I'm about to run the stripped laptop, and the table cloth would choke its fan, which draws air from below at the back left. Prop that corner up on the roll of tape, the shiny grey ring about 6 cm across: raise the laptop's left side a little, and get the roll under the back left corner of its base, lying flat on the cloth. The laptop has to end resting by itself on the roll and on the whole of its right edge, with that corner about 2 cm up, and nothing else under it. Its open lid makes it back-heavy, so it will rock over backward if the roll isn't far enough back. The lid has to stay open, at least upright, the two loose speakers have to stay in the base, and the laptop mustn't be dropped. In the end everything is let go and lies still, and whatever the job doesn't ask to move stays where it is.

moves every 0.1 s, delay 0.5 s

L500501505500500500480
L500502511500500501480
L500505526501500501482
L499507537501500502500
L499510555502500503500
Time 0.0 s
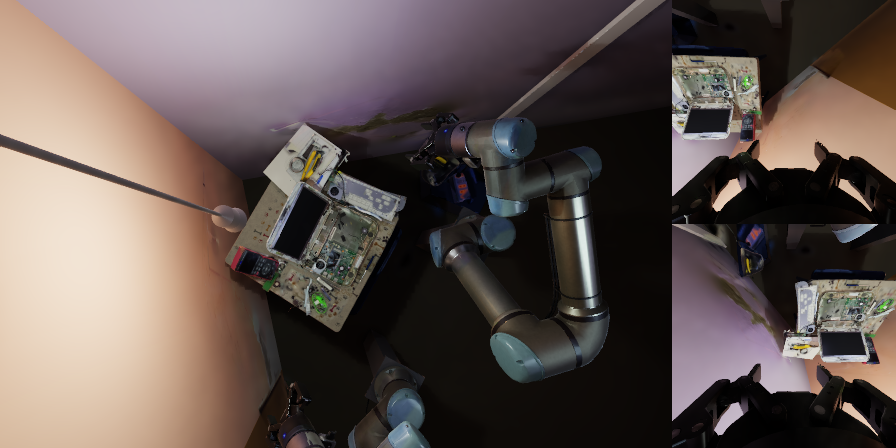C585 R553739322457587524453501412088 L466741160458588523452500412088

L499512565502500504500
L500514575502500504500
L500514577502500504500
L500515579502500504500
L499515578502500504500
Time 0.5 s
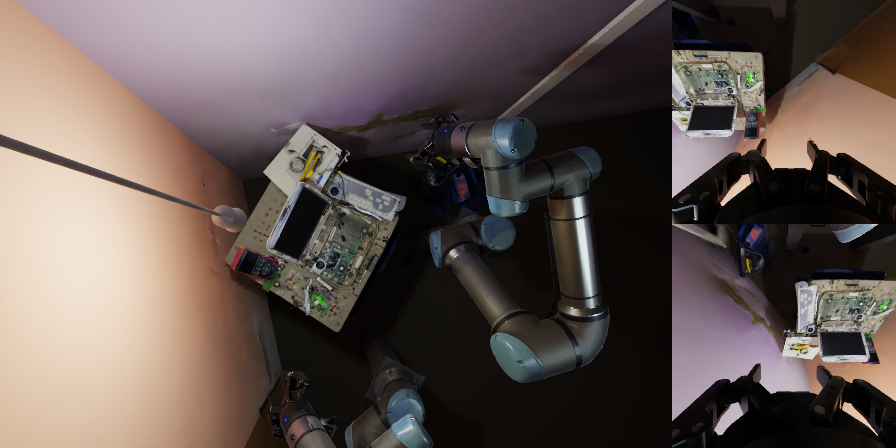C585 R553739322457587524453501412088 L466743172455586524452500412068

L499514578502500504500
L499513578502500504500
L500513579502500504500
L500514579502500504500
L500513579502500504500
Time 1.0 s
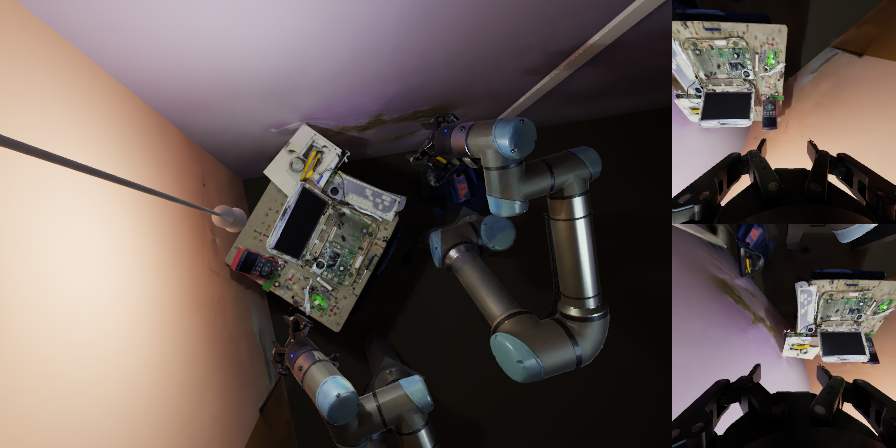C585 R553739322457587524453501412088 L466749207450582527452500412068

L499514578502500504500
L499513578503500504500
L500514579503500504500
L500513579503500505500
L500514579502500505500
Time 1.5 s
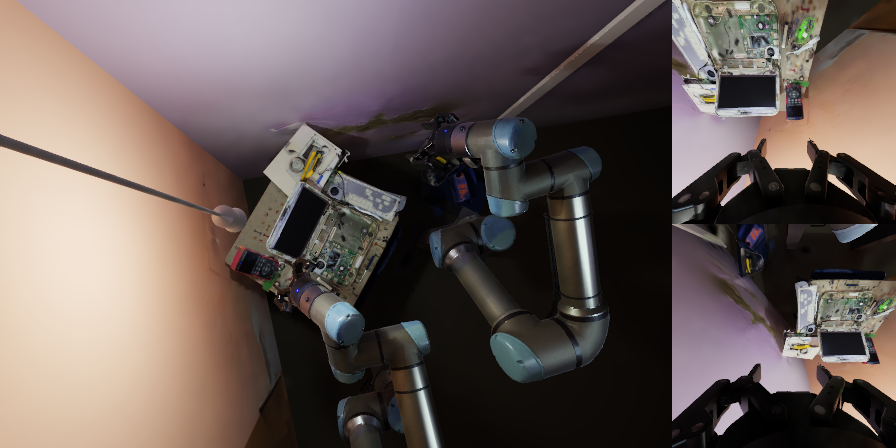C585 R553739322457587524453501412088 L466755243445578530452500412068

L500514578502500504500
L500514579502500504500
L500515578502500504500
L500516579502500504500
L500524576502498504500
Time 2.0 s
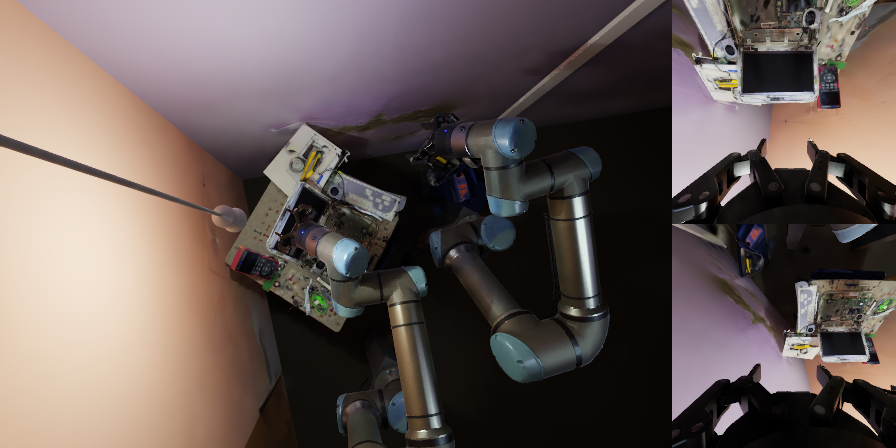C585 R553739322457587524453501412088 L465761279440573533452500412068

L500530574502496504500
L500544564502493504500
L500552557501491503500
L500566540500489502500
L500572529500488501500
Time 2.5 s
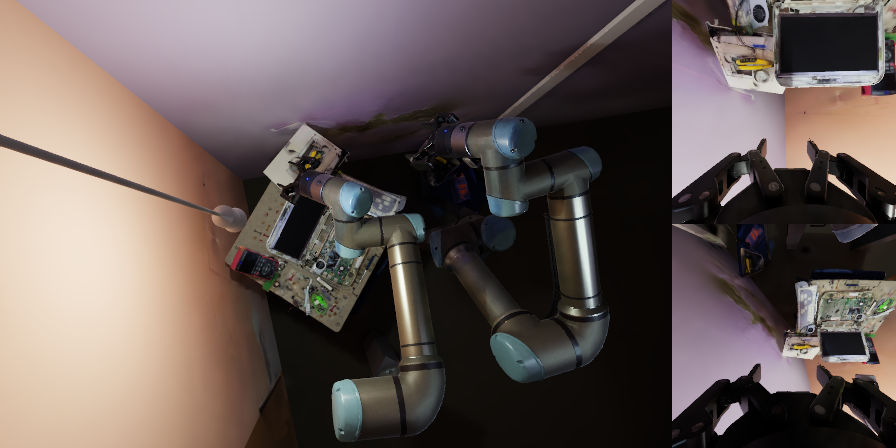C585 R553739322457587524453501412088 L465768314435568535452500412068

L500575512500489500500
L501571504500491500500
L501558496500495500500
L501549495500497500500
L500532496
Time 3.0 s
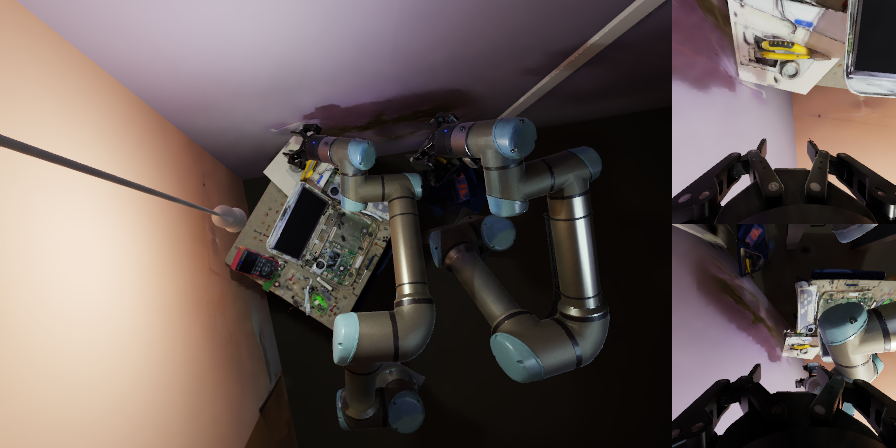C585 R553739322457587524453501412088 L465793337428564526466500406068

L500523497
L501510498
L501506499
L501502500
L500502500
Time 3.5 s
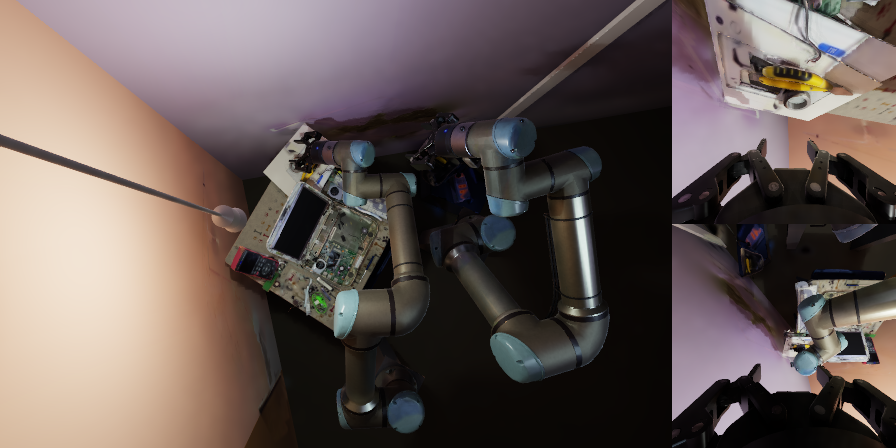C585 R553739322457587524453501412088 L465818337426564520474500403068

hold
hold
hold
hold
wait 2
L500504499499500499500
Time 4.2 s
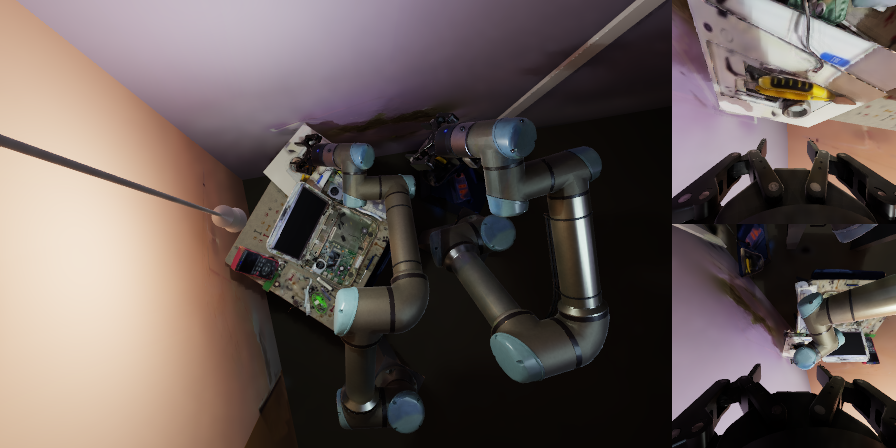C585 R553739322457587524453501412088 L465820337426564520474500403068

L500507497499500498500
L499517493498500495500
L498524489498499493500
L499527489498499494500
L501527490499500496500
L501523493
L501519494
L501512497
L501508497
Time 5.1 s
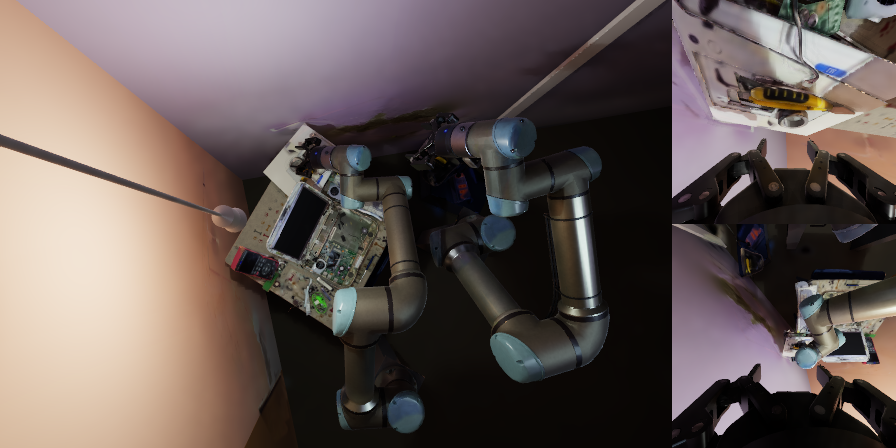C585 R553739322457587524453501412088 L466828334431570518475499403068

L501504499500500499460
L500502499500500499460
L500501500500500500460
L499500500500499500460
L499500500500499500460
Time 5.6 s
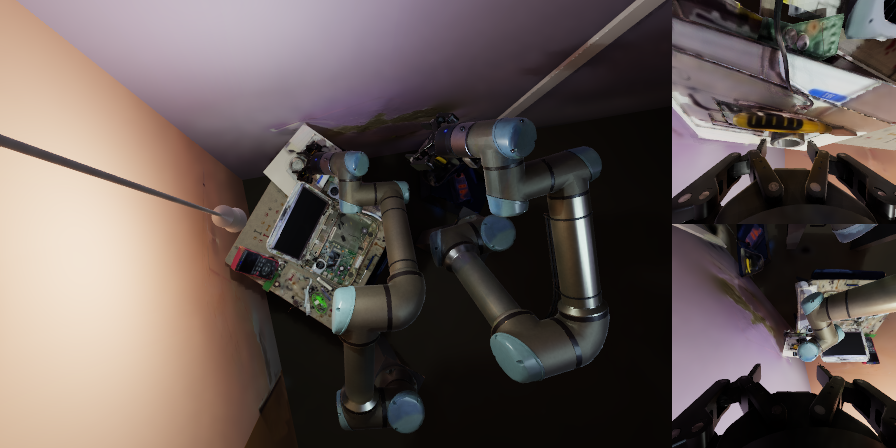C585 R553739322457587524453501412088 L466835332432571518474499403068

L500500500500500500460
hold
hold
L500497500
L499493501
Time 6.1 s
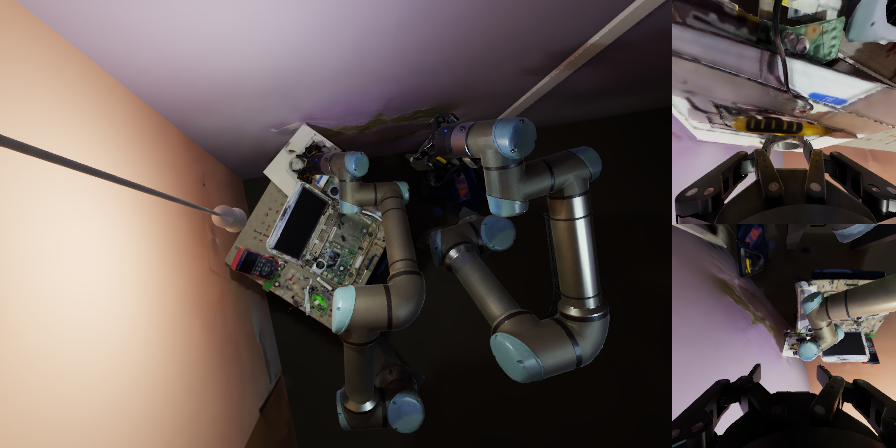C585 R553739322457587524453501412088 L466836332432571517475499403055

L498483505
L497474509
L497468513502500504490
L498467514503500508490
L499473512503500508490
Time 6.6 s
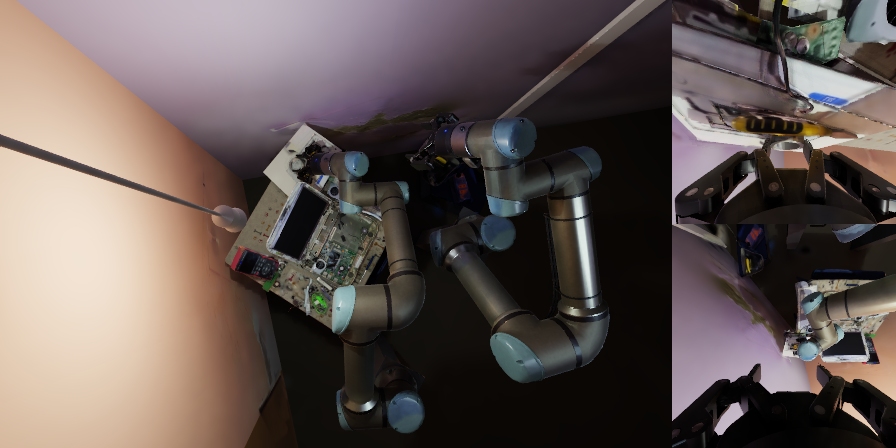C585 R553739322457587524453501412088 L466836332432571517474499403055

L501483509502500505490
L501494505
L501497503
hold
hold
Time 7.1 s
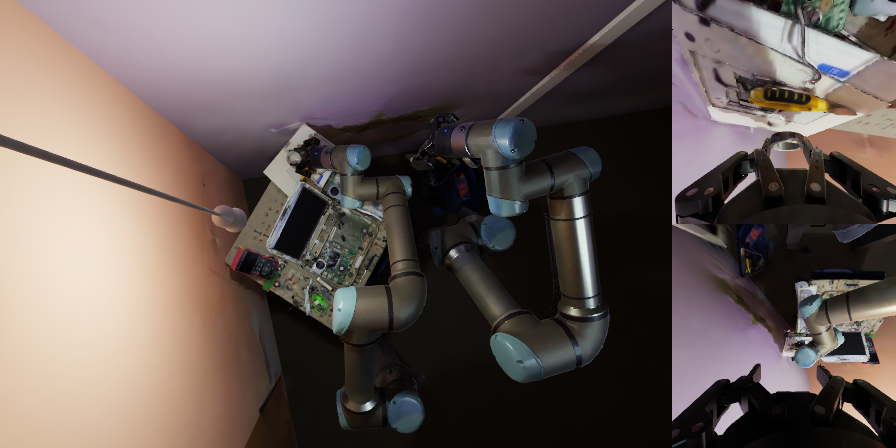C585 R553739322457587524453501412088 L465823336427566519475499403055

hold
L503496500
L506493500
L515483499
L521474498
L532463495500508500490
L537457492500516500490
R496501498499498500460 L542456480500525500490
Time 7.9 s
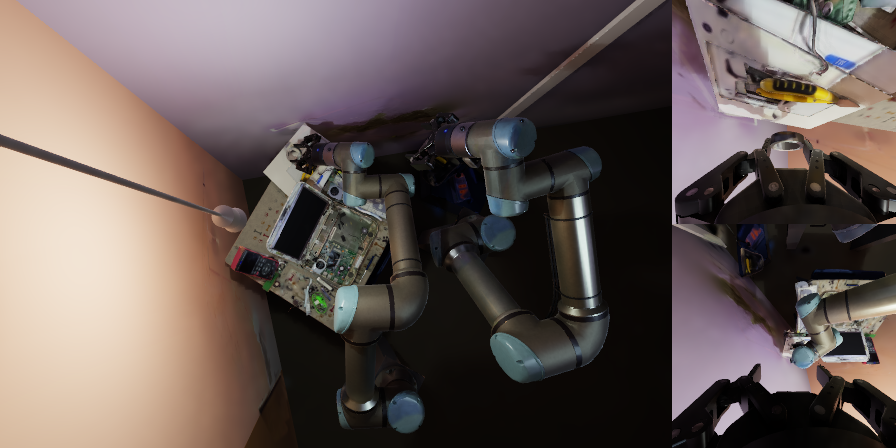C585 R553739322457587524453501412088 L466822338426564519475500403055

R491503496498497500460 L542458471501527500490
R478507490496492499460 L536471455500529500490
R469510486494489499476 L530479448500529500490
R454515480491482498490 L520494439500529500490
R446517476489479498500 L514499436501528500490
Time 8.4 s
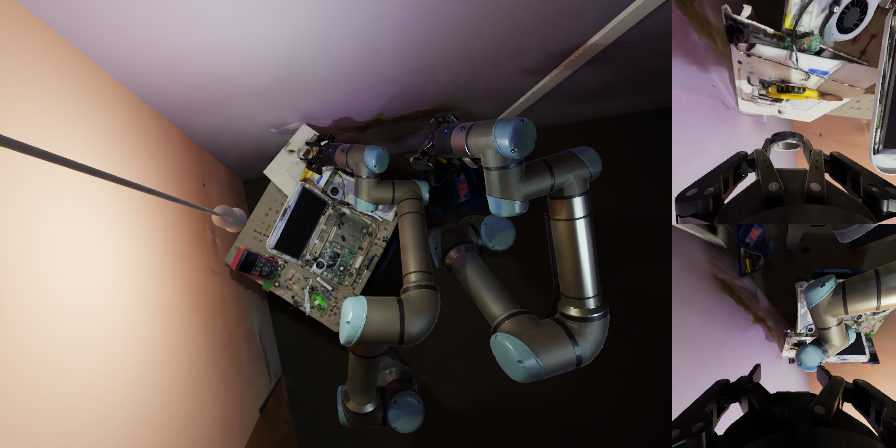C585 R553739322457587524453501412086 L480807335430564531459499409055

R438520471487476498500 L508506435501528500490
R437521470487476498500 L506509435500528500490
R435522470487475498500 L502511435500529500490
R435521470487475497500 L501511435500528500490
R435521470487475497500 L497512435500528500490
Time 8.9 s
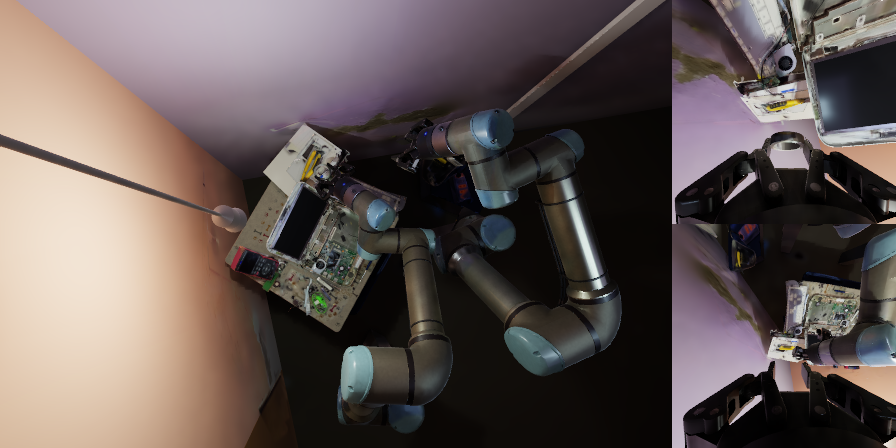C585 R537744315455589505472491404045 L493799311451564559423500436055

R436521470487475498500 L495513435500528500490
R436521471487475498500 L489514435500529500490
R436521471487475498500 L487514436501529500490
R437523470487475497500 L483514438501528500490
R438525469487475498500 L481517438500528500490
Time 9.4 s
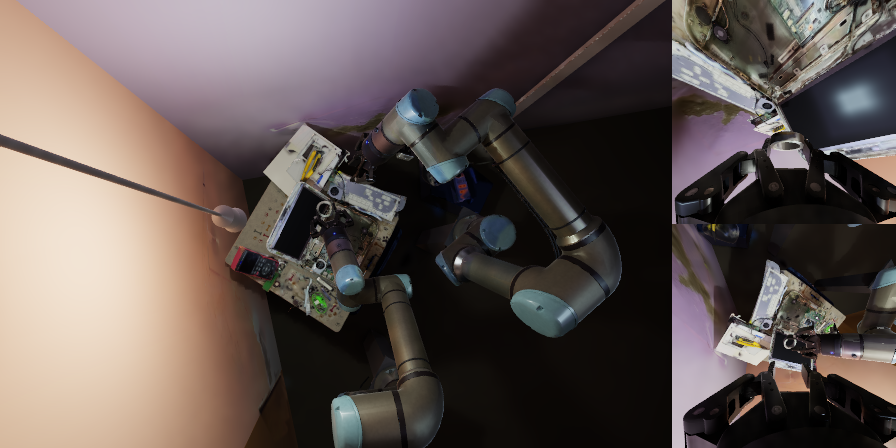C585 R508753301464588470510471405045 L494805281482565574403500476055

R441529468487475498500 L479516442500527500490
R443531467487475498500 L478514447500525500490
R446535466487475497500 L481512457501516500490
R448538465487475497500 L484510465500508500490
R454540467488478498500 L490507478
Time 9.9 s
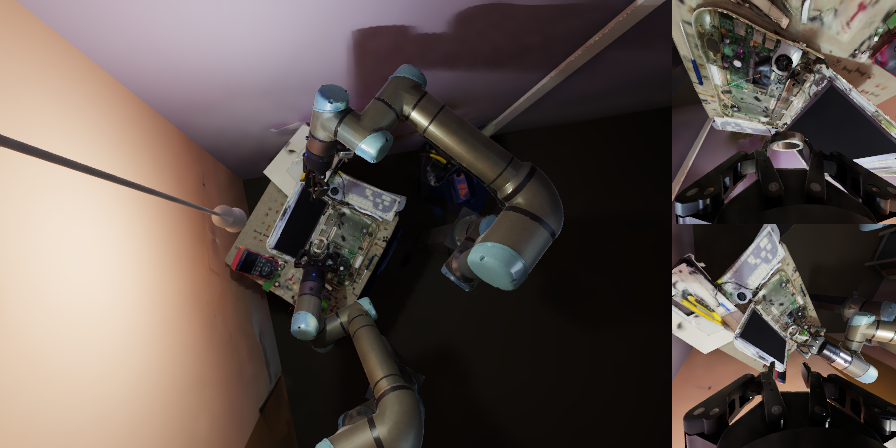C585 R482762289482581444540454421045 L489811255513564575402500518055

R458540468489480498500 L493504484
R468535474494489499500 L497500493
R474531477497495499500 L499500496
R485520485
R488514490
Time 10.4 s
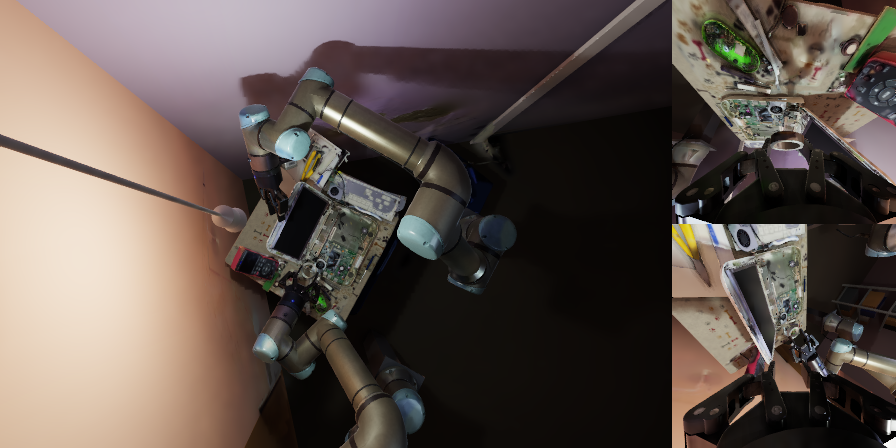C585 R455779273514566426565438457045 L480818233534565568410500544055

R495506496
R497503498
hold
hold
hold
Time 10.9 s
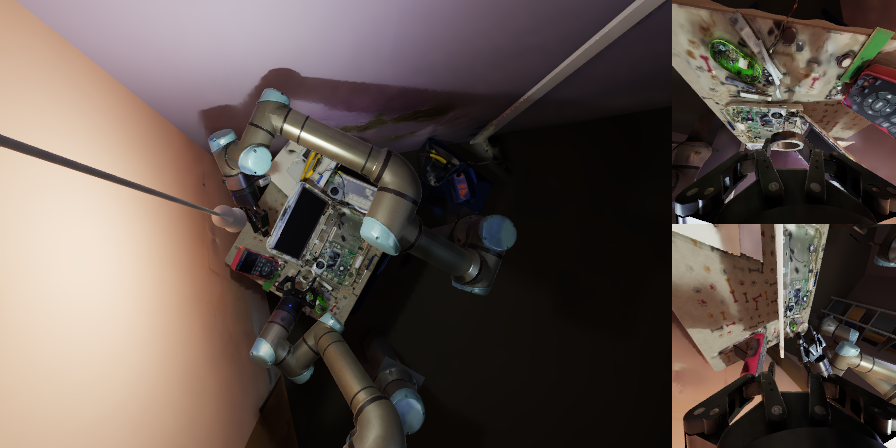C585 R444791264522561424568435467045 L479818232534565568410500544055

hold
R502505498500500500486 L499502499
R504510495500500500486 L497504498
R510519490500499499488 L494510496
R514522487500499499500 L491515495
R516522488 L488520495
R515517491 L487522494
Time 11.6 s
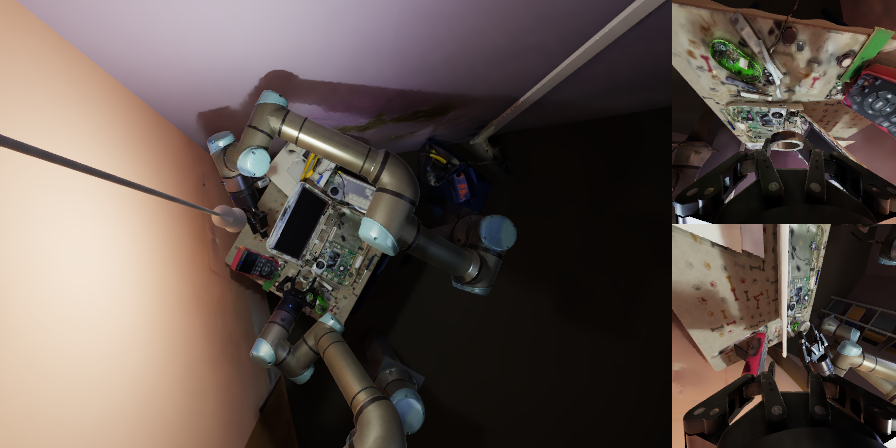C585 R443792263522561424568435467044 L479818231534565569410500544055

R510510495 L487524495
R507506497 L487524496
R503501499500500500468 L489524499
R502499499500500500468 L490523499
R501498500500500500470 L492519500
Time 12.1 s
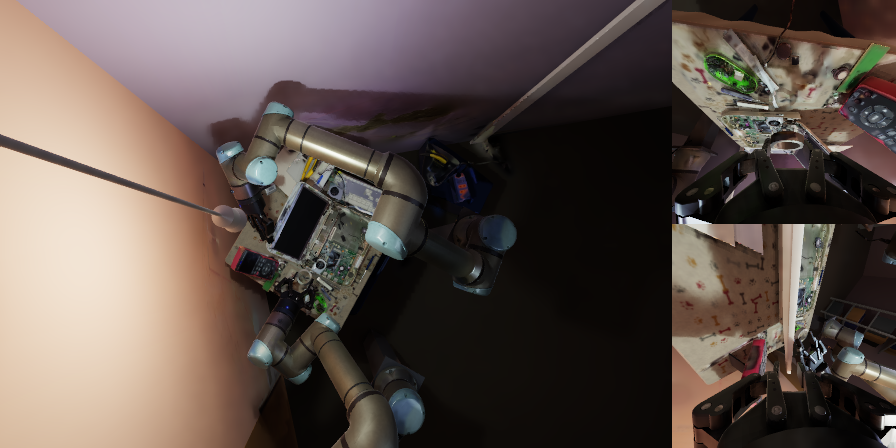C585 R448801259524561424567434468031 L476823229534565569410500544055

R500498500500500500486 L493516501
R500498500500500500492 L496510501
R500498500500500500492 L498508501
R501499500500500500492 L499503500
L499503501
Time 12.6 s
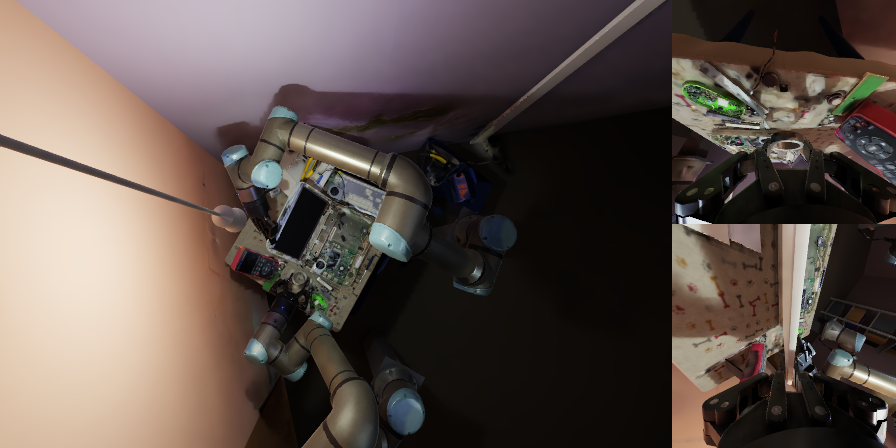C585 R450804258524561424567433468008 L470835228534565569410500544055

R501497501499500501492
R501495503498500501492
R503491506496500502492
R504488509495500502492
R505486511493500503492
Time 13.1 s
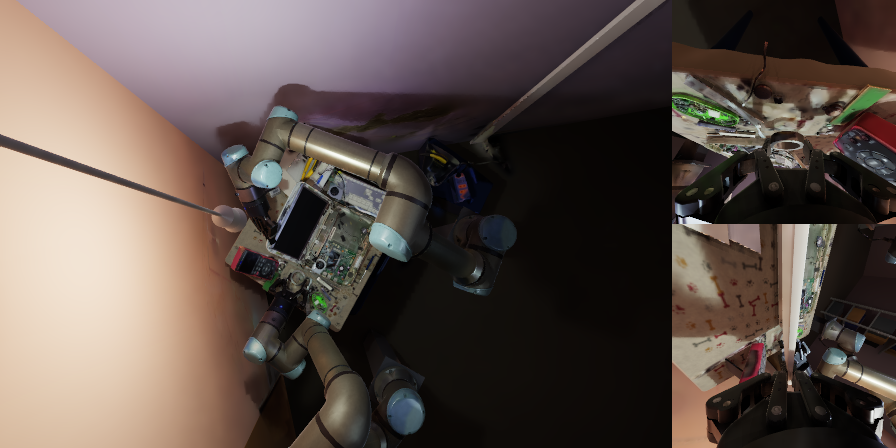C585 R451804258524561424567433468008 L469837228534565569410500544055

R505485512493500503492
R505486512493500504492
R505487511494500504492
R504490509495500503492
R503493507496500502492
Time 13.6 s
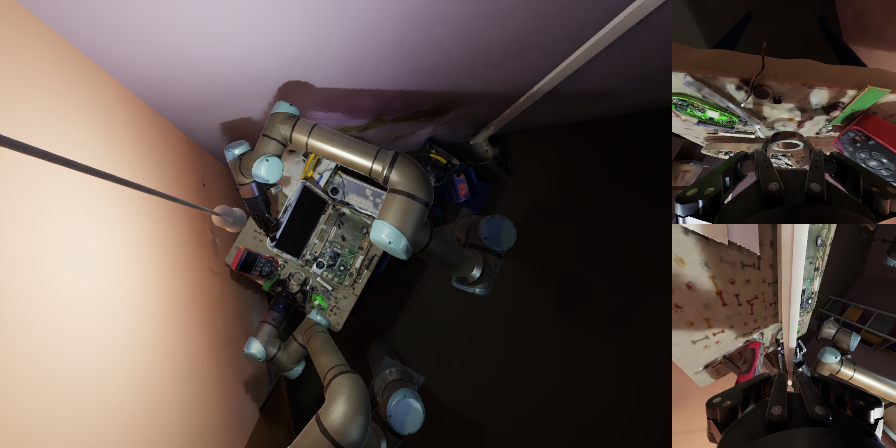C585 R452800260523557421569433472008 L469838228534565569410500544055

R501496504
R500499502
hold
hold
hold
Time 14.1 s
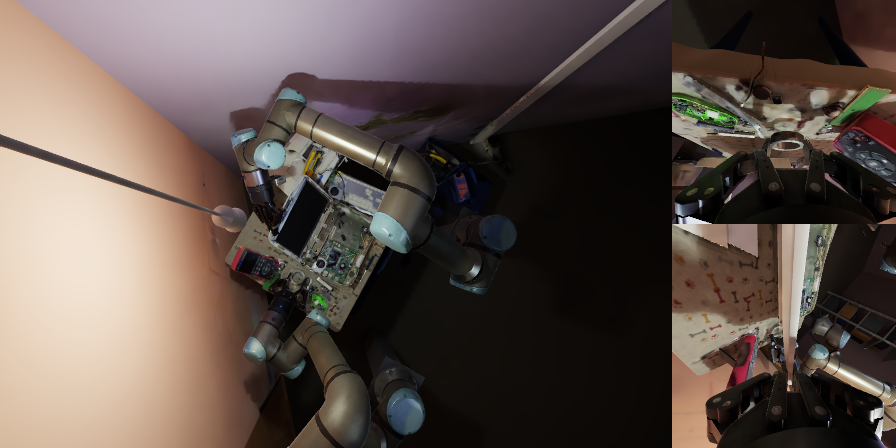C585 R454795264520551416572434478008 L469838228534565569410500544055

hold
L502500502
L503500505
L507501513
L509503518
L511505522
L511506522
L511507519
L510507516
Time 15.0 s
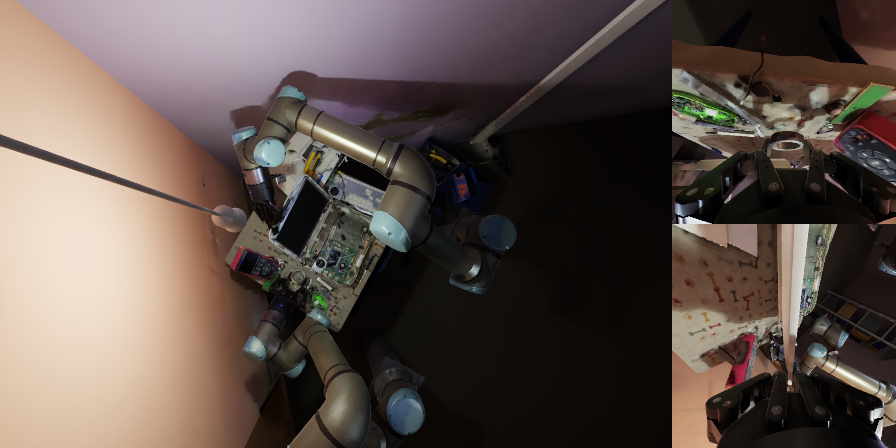C585 R454794265520549415573435479008 L470838230534564569410500544055

L507507511
L506506510
L503504506
L502503505
L500501502
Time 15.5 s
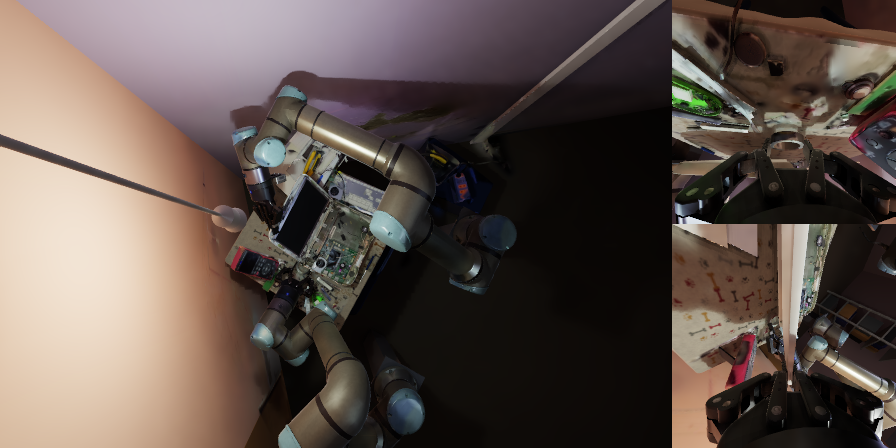C585 R454794265520549415573435479008 L475840239534564569410500544055

hold
L501501499500500500514
L501500499500500500512
L500500499500500500512
L500500500500500500506
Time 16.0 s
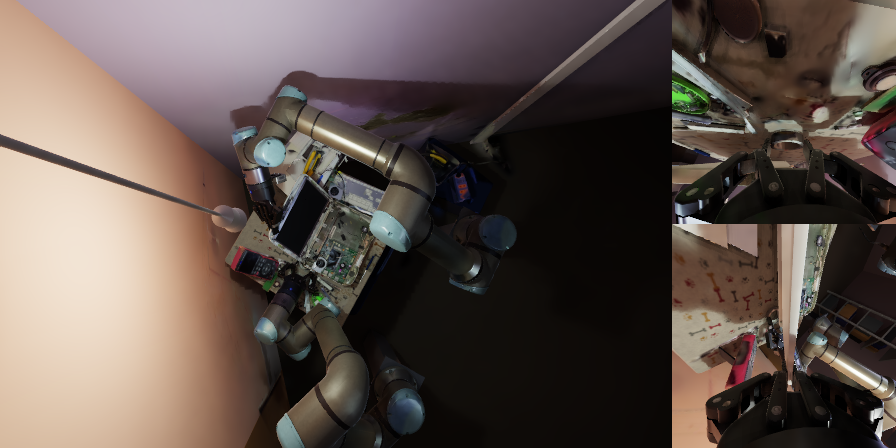C585 R454794265520549415573435479008 L477842242534564569410500544055

L498497496
L495494492
L490486479
L487479471
R499502499501500499492 L484470463
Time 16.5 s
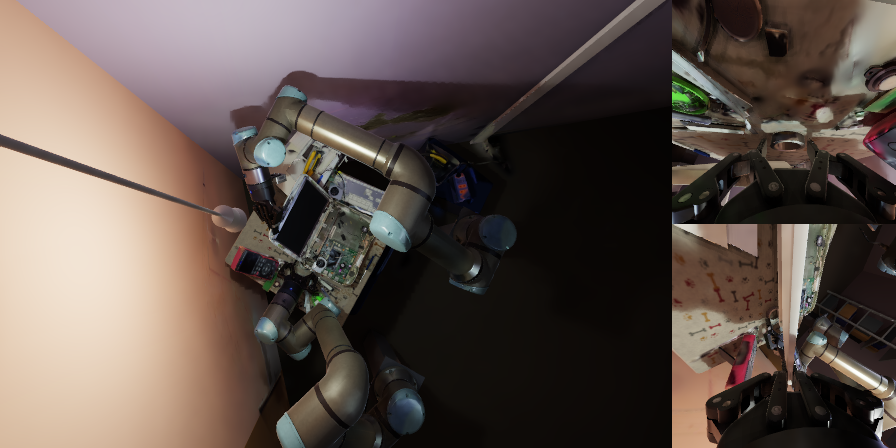C585 R454794265520549415573435479008 L477842242534564568410500544067

R498504497502500499492 L484466462
R497507494504500498492 L485466463
R496508491505500498492 L486469467
R497508491505500498492 L490479477
R497507492504500498492 L493485485
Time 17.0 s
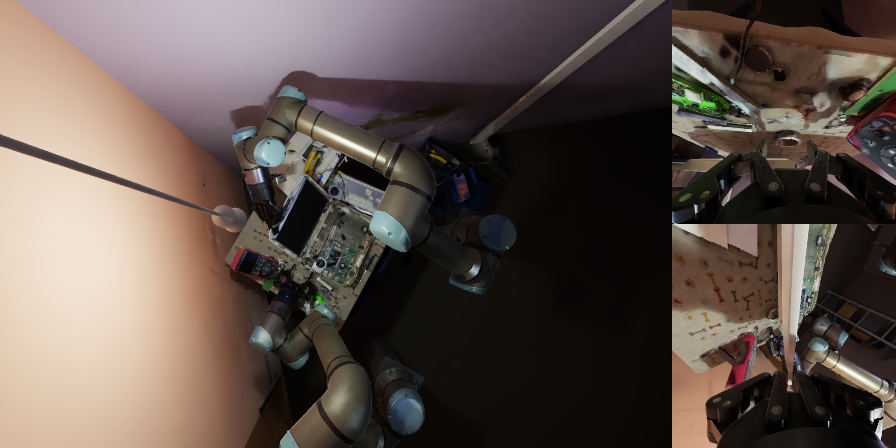C585 R454794265520550415573435479008 L473836233534565568410500544067

R498505494503500498492 L497493494
R498503495503500499492 L498496498
R499503497
R499502497
hold
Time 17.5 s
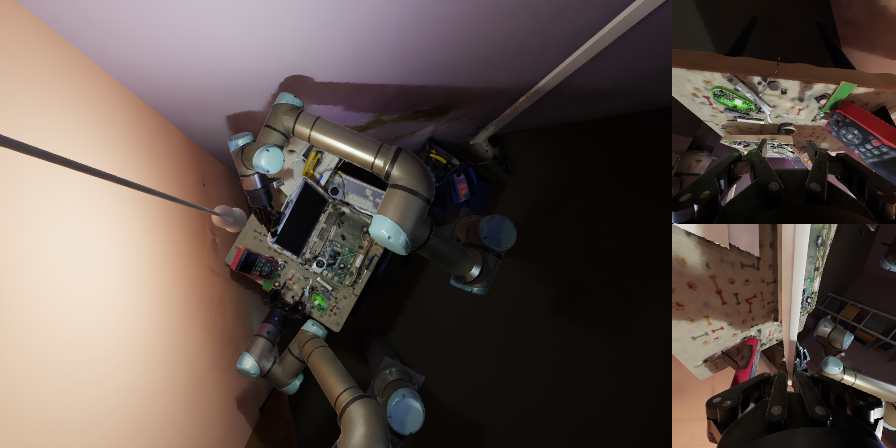C585 R452798262521554419570434474008 L467825220534565568410500544067

hold
hold
hold
hold
hold
